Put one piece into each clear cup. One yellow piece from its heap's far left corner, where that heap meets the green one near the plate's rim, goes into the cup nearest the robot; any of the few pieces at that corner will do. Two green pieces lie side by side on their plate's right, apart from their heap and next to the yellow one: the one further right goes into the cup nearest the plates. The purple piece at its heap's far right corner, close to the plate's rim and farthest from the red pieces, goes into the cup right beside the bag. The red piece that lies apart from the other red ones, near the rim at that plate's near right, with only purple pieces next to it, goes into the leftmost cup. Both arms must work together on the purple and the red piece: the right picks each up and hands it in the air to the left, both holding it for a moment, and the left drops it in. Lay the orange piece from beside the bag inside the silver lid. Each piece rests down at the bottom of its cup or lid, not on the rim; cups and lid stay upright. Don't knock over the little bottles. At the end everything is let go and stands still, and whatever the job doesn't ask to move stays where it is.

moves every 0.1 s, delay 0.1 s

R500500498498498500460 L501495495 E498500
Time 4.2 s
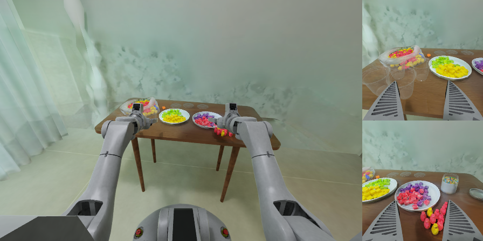C530 R562612439498542591600502502119e556594283 L452614439500542591600501500119e440594282 E500530

R500500497497496500460 L503490490
R500499495494492501460 L508491485493505499460
R502499493491489501460 L512494483486511498460
R506497490488486500460 L511491484482515497460
R506497488486483500482 L508490484479516496460
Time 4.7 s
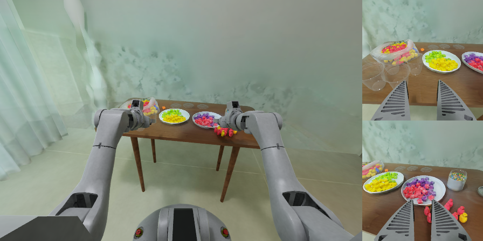C530 R560613436482553583598505518028e565590289 L458613432514556581599496486067e433587287 E500530

R507496493492489499500 L502491493487510498460
R510496491490489498500 L498495485482512499482e430420530
R501501482485483499500 L497495478476515499500e435390537
R513497475482484495500 L501495460471512497500e448384535
R517495470482486492500 L494491446469505497500e463387529
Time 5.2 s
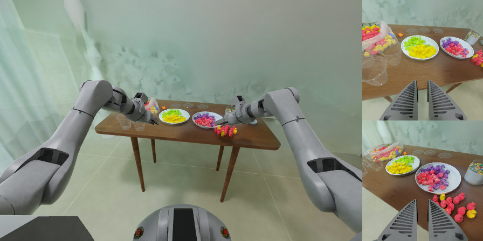C531 R552614430464569563590510541026e577577303 L463612427532572562594487468026e408565302 E500530

R516494462481489488500 L496491432472496497500e470424510
R518493458482491486500 L499493420475488498500e470451494
R524496446481492481500e550410515 L506498407478481499500e460451478
R532493439480494477500e538400515 L510505392478475501500e453432471
R533489438480495476500e521397516 L509512378477470502500e456411471
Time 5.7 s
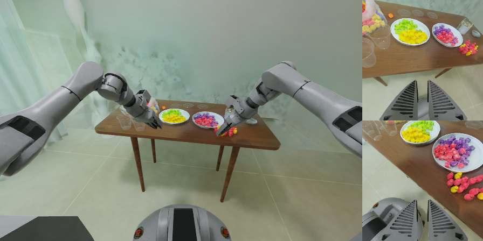C531 R551618410468590531581509558026e594552312 L470609412534581548593478471026e399542306 E500530

R531487436480495476500e504398517 L503521368475465502500e466397475
R529484443482496478500e493410515 L492524374476464502500e480398481
R526481452485496479500e484422514 L487521385478464502500e493406487
R520479471491497484500e483442510 L483515406482468502500e500424490
R509480490497497491500e486464506 L482507429488474502500e503441492
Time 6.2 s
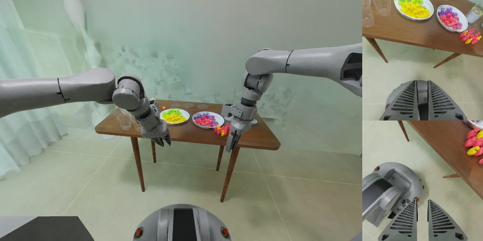C530 R565621381495600502577503563026e602524316 L487616377522590539597477498026e398518301 E500530

R500489499500498497500 L485495462495483502500e502462493
R497496501 L496483498502494500500
L500492504
hold
hold
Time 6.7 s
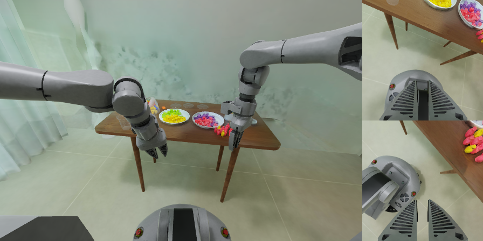C530 R560616382500600500576500565026e593515319 L476614366514592535596479518026e392504301 E500530

B505500501
B510500501
B515500500
B519501500
B521501500
B522501500
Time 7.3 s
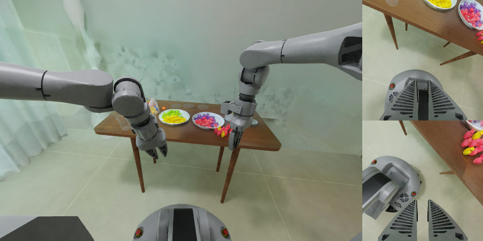C530 R563614383500600500576500565026e596513320 L480612366514593535596479518026e396501301 E500530

B522501500
B522501500
B522501500
B522502500
B522502500
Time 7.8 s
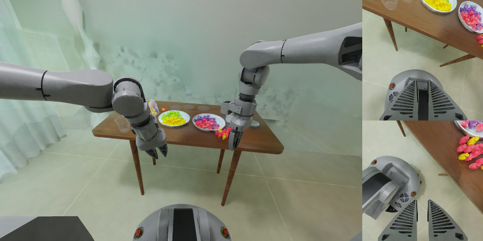C530 R565613383500600500576500565026e598512321 L481612367514593535596479518026e397501301 E500530

B522502500
B522502500
B522502500
B522502500
B522502500
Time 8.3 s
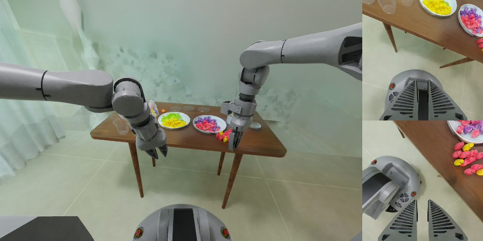C531 R566611381500600500576500565026e598510318 L482609364514593535596478518026e398498299 E500530

B522503500
B522503500
B522503500
B522503500
B522502500
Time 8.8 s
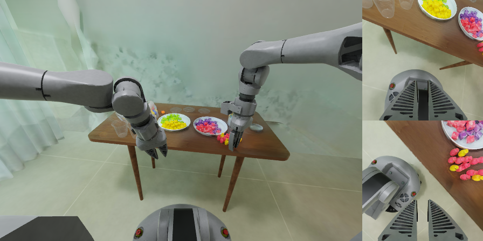C531 R566616386500600500577500564026e597515323 L482614371515593535596478516026e397503308 E500530

B522502500
B522502500
B522502500
B522503500
B522503500
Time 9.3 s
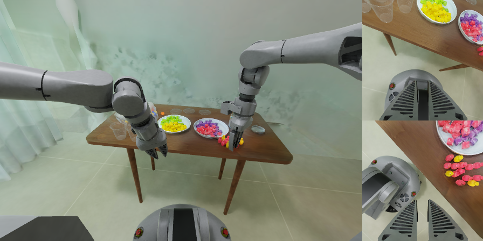C530 R563614384500600500576500564026e595513321 L479613368514593535596478517026e395502304 E500530

B522503500
B522503500
B522503500
B522502500
B522502500
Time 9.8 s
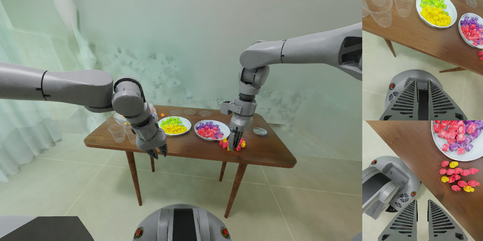C530 R567615384500600500577500564026e600514321 L484613368514593535596478517026e399503304 E500530

B522502500
B522502500
B522503500
B522503500
B522503500
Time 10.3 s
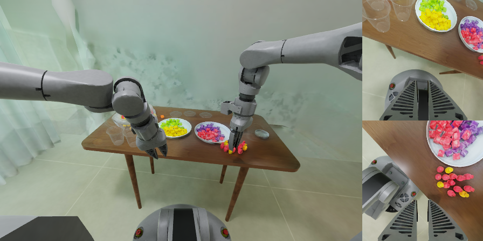C530 R564614385500600500576500565026e596513322 L480613368514593535596478518026e396502303 E500530

B522503500
B522502500
B522502500
B522502500
B522503500
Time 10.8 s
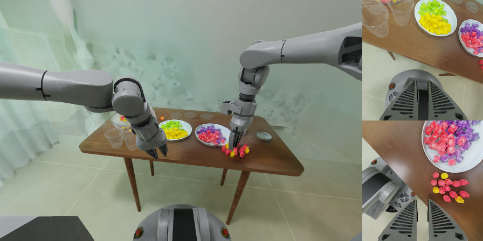C529 R567611384500600500576500565026e600510322 L484609368514593535596478519026e400498302 E500530

B522503500
B522503500
B522503500
B522502500
B522502500
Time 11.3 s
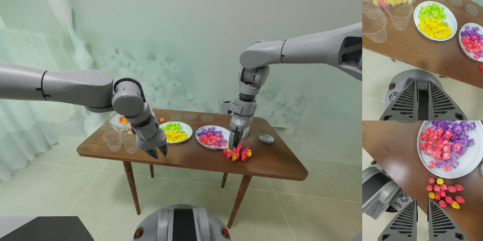C530 R564613384500600500576500565026e597512321 L481612367514593535596478518026e396501303 E500530

B522502500
B522503500
B522503500
B522503500
B522503500
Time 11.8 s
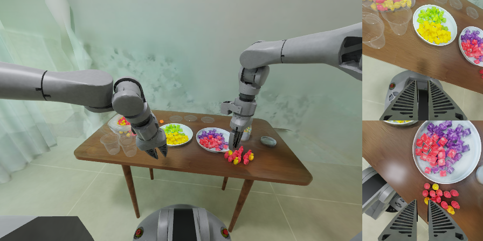C531 R562618386500600500577500564026e594516323 L478616370514593535596478517026e394505306 E500530

B522502500
B522502500
B522502500
B522502500
B522503500
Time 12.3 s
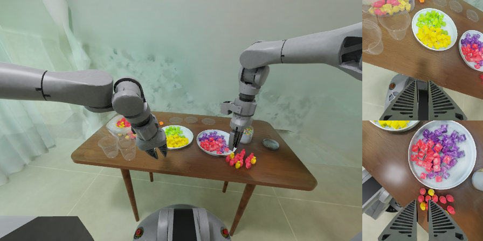C530 R565614384500600500576500565026e597513322 L481613368514593535596478518026e397502303 E500530

B522503500
B522503500
B522503500
B522503500
B522502500
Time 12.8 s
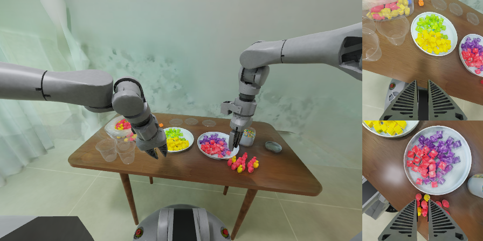C530 R564616385500600500576500565026e597514323 L481614369514593535596478518026e397503303 E500530

B522502500
B522502500
B522502500
B522503500
B522503500
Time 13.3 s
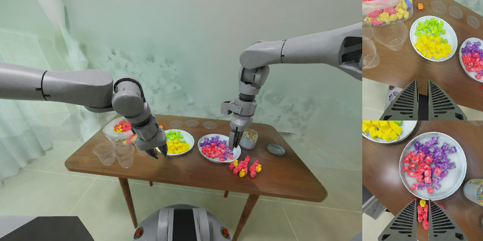C531 R564616382500600500576500565026e597515320 L480615366514593535596478519026e397504300 E500530

B522503500
B522503500
B522502500
B522502500
B522502500
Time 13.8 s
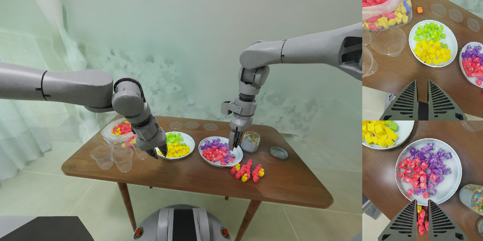C530 R562614384500600500576500565026e594513322 L478612368514593535596478518026e394501304 E500530

B522503500
B522503500
B522503500
B523503500
B523502500
